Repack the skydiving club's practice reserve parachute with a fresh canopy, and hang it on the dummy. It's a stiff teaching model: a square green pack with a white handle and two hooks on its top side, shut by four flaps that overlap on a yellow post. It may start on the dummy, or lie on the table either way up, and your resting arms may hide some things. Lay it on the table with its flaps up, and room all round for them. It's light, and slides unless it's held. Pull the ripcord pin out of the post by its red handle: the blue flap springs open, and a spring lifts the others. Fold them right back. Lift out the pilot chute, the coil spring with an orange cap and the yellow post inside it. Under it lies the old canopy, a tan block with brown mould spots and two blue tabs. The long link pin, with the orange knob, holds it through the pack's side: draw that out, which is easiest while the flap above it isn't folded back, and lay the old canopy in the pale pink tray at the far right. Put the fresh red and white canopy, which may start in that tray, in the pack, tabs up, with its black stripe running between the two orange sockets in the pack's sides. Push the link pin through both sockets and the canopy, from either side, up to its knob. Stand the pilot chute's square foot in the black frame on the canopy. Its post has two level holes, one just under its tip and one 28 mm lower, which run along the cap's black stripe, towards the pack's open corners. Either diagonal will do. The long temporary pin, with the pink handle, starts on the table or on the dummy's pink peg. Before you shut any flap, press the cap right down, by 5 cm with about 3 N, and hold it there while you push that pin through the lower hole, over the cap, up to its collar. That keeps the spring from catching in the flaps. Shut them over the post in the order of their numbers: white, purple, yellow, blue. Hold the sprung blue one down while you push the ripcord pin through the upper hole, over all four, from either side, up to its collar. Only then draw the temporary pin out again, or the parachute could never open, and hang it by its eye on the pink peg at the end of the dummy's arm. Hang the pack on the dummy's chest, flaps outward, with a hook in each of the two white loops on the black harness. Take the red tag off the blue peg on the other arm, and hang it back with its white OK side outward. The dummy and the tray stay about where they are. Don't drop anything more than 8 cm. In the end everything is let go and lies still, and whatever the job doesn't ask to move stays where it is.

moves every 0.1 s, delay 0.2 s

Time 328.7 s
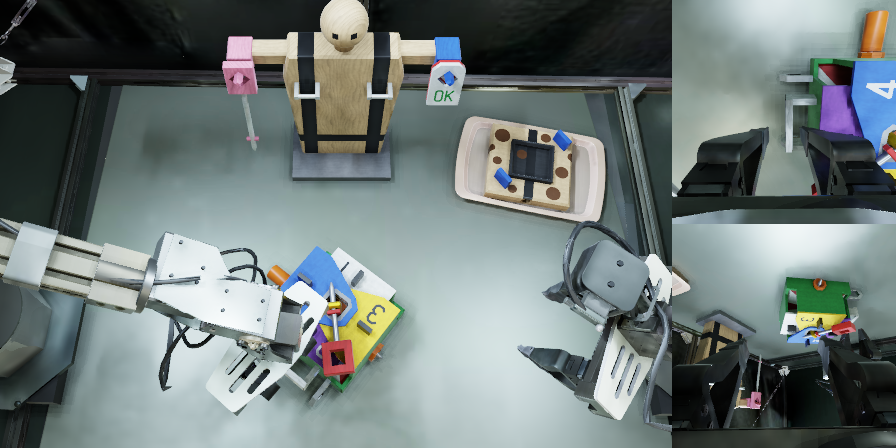C567 R553653287444577532448498414060 L485684280498600500436499423028

R499504498 L500509500
R499504497 L500509500
R499504498 L500509500
R499504498 L500506500
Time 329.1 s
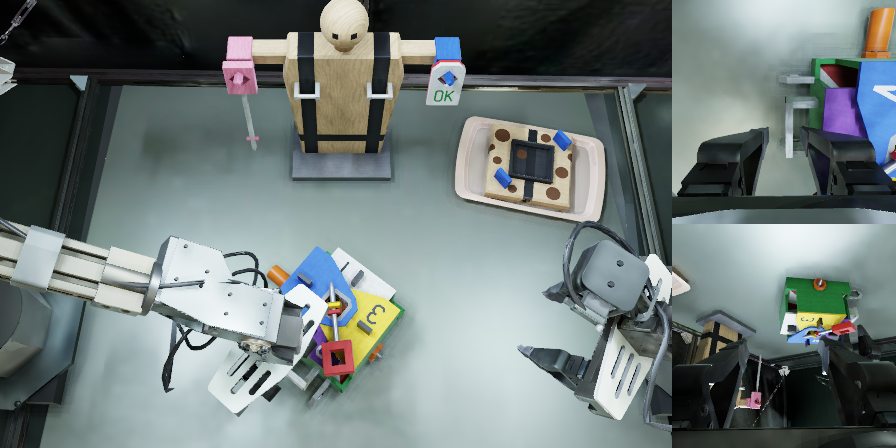C567 R553653287444577532448498414060 L485687280498600500437499423028

R499503498 L500503500
R499503498
R499503498
R499503498
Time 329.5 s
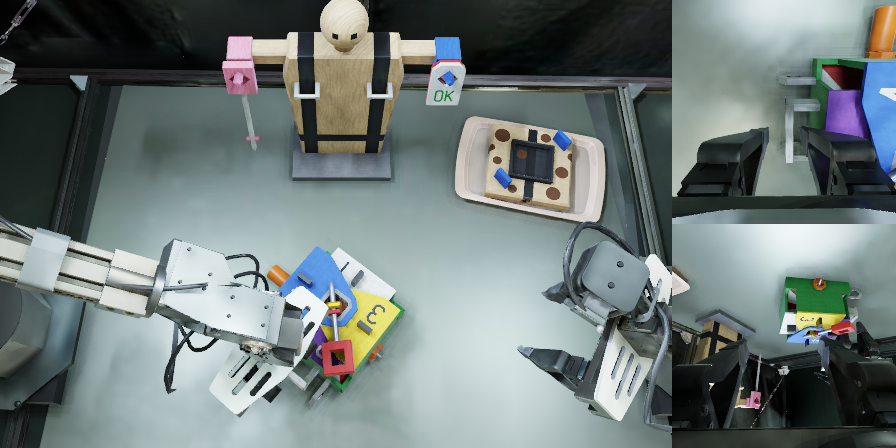C567 R553653287444576532449498414060 L485689280498600500436499423028

R500503499
R499503498
R499503498
R499503498
R499503498
R500503499
R499503498
R499503498
R499503498
R499503498
R499503498
R499503498
R500502498
R500502499
R500502499
R500502499
R500502499
R500503499
R500502499
R499502500
R500502499
R500503500 L499500499501500500488
R500502499 L500500499500500499488
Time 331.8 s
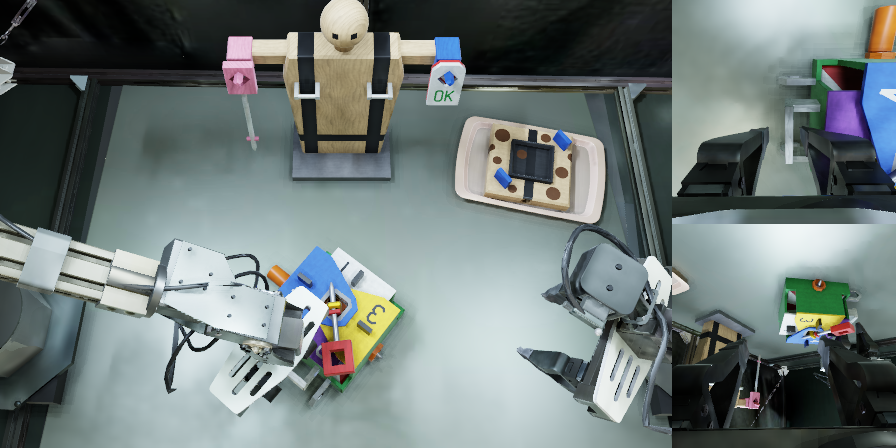C567 R553653287444577532449499414060 L485689280498600500436499423028

R500502499 L500500499500500500494
R500502499
R500502499
R500502499
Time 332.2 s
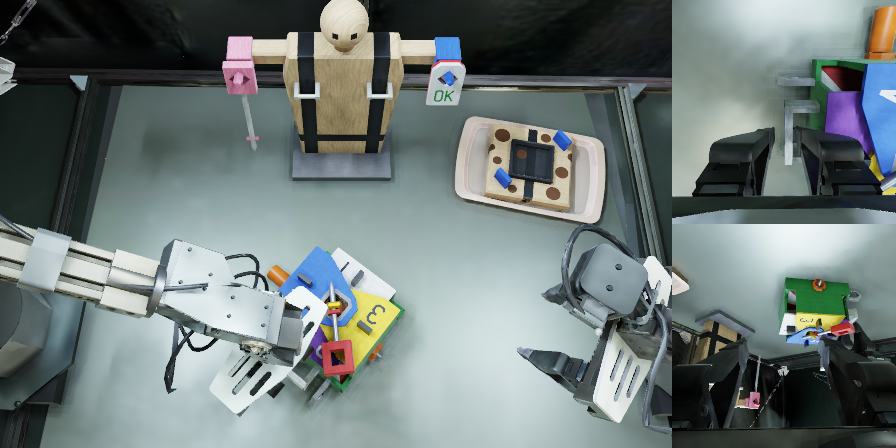C567 R553653287444577532449499414060 L485689280498600500436499423017

R499502499 L500501499
R500502499 L501504499
R500502499 L501507500
R500502499 L501507500
R500502499 L500505500
L499503500
R499502499 L499502501
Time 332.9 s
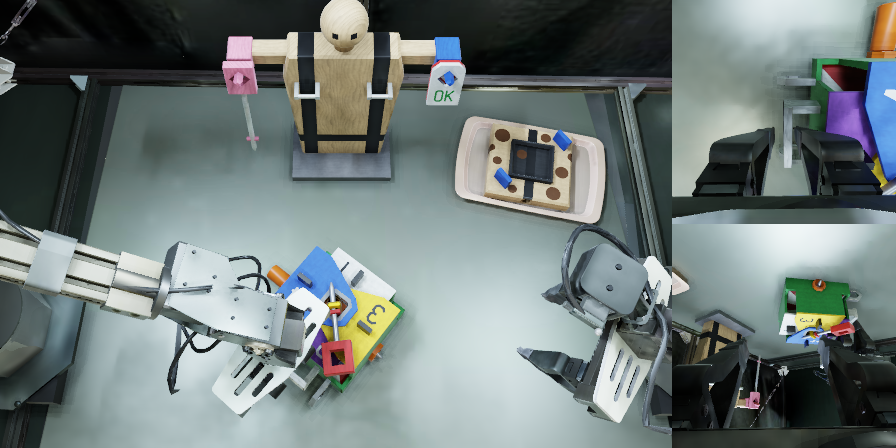C567 R553653287444577532449499414060 L486690280498600500437499423017

R499502499
R500502499
R500502499
R499502500
R500502499
R500502499
R500502499
R499502499
R499502499
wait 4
L500500499500500500483
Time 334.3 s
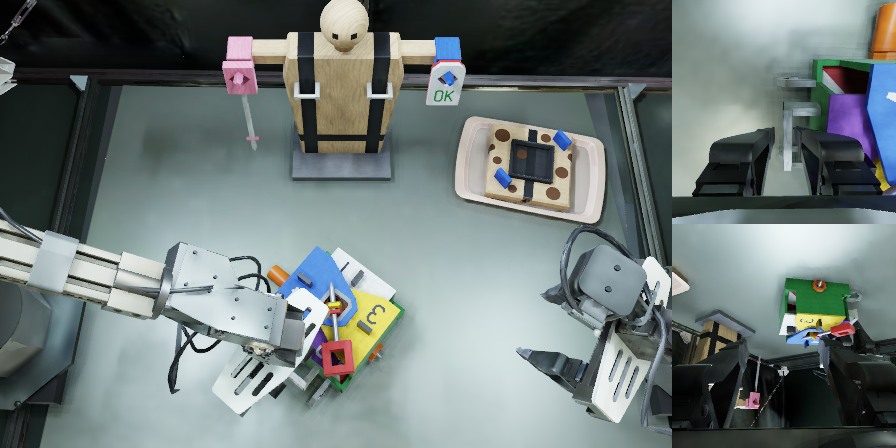C567 R553653287445577533449499414060 L486691280498600500437499423017

L500500499500500500483
L500500499500500500493
L500500499500501500493
L500500499500500500493
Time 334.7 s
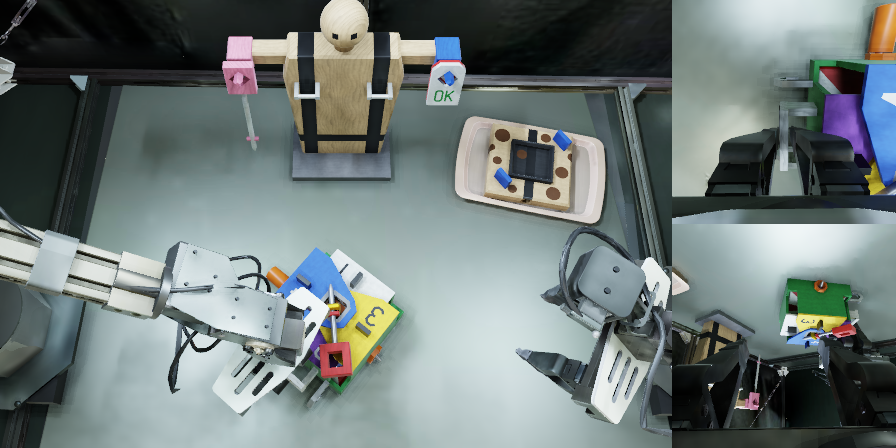C567 R552654287445577533449500414060 L486691280498600500437499423008

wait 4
L500484499
L500468500501501500493
L502457504503506501492
L508450507506512500493
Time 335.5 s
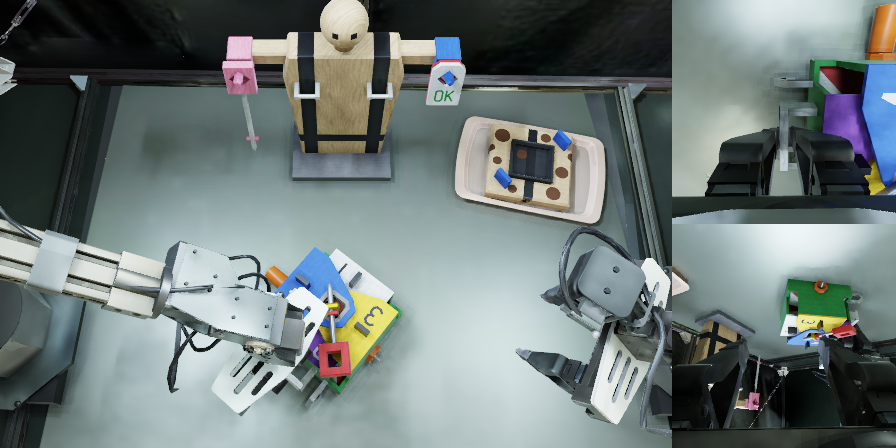C567 R552654287445577533449500414060 L485690280496600501437498423008

L511455510508517500493
L510461511509519501493
L511466512510519501492
L511469512511519502493
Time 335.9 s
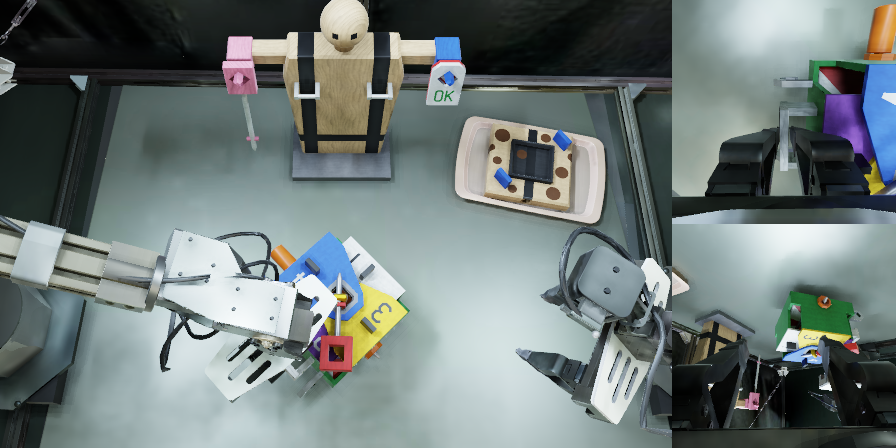C567 R552654287445577533449500414060 L485679283491599508426499433008

L510473513511519503493
L510475513511520504493
L510475513511519505492
L510476514511519505492
